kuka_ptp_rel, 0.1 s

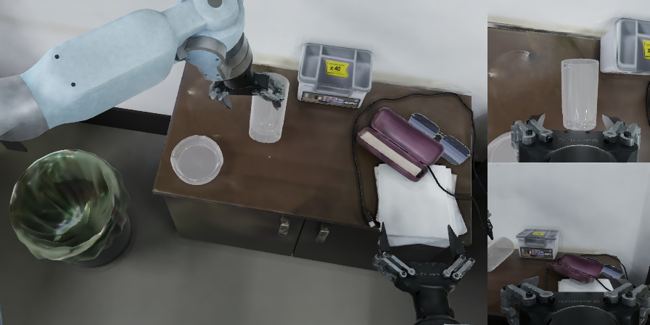R joints -98 78 33 127 9 -14 -3, 413 -216 556, 95 13 -29, 15 -99 2, 104. L joints -21 -60 58 -74 -156 40 -64, 591 83 529, 13 -20 -97, 4 -98 20, 87. Camera 114 11 1384, 39 7 -92, 19 -98 0

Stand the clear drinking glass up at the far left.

L: PTP_REL {A1 -3.06, A2 -0.62, A3 5.09, A4 1.55, A5 -2.48, A6 0.03, A7 3.58}
L: GRIP(88.3)
